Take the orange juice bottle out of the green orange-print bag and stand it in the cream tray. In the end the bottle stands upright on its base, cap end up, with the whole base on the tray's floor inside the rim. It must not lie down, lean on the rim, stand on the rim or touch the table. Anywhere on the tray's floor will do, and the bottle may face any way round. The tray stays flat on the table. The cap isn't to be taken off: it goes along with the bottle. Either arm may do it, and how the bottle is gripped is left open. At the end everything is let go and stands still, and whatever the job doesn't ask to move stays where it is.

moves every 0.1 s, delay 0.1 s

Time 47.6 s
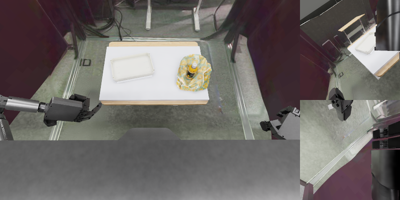C567 R654678290514598512402515490083e641605212 L395674323470534589595508529163e385623240 E500567

R492511467488497503500e512486491
R494507475491498502500e509489494
R497504486495499501500e504495497
R498502496e501499499
hold
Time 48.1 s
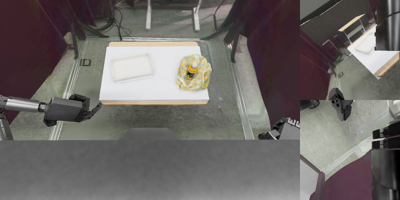C567 R651683277510599496402509485083e646599208 L395674323470534589595508529163e385623240 E500567

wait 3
B505502505
B509504510
B513506515
B516508517
B517509520
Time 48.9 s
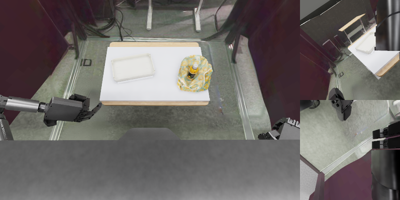C567 R651683277510599496402509485083e646599208 L395674323470534589595508529163e385623240 E500567

B517509521
B517509522
B517509522
B518509522
B518509521
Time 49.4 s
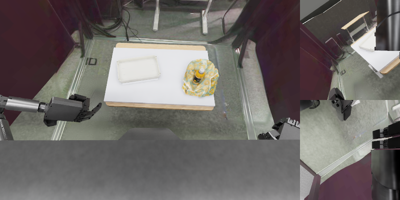C567 R651683277510599496402509485083e646599208 L395674323470534589595508529163e385623240 E500567

B518509521
B518509521
B517509522
B517509522
B517509522
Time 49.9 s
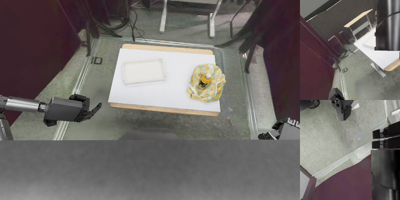C567 R651683277510599496402509485083e646599208 L395674323470534589595508529163e385623240 E500567

B517509522
B518509522
B518510521
B518510521
B518510521
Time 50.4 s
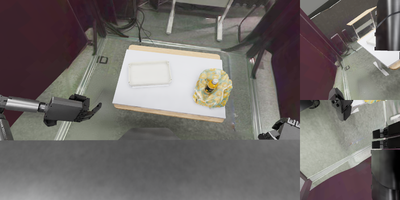C567 R651683277510599496402509485083e646599208 L395674323470534589595508529163e385623240 E500567

B517509522
B517509522
B517509522
B517509522
B518509521
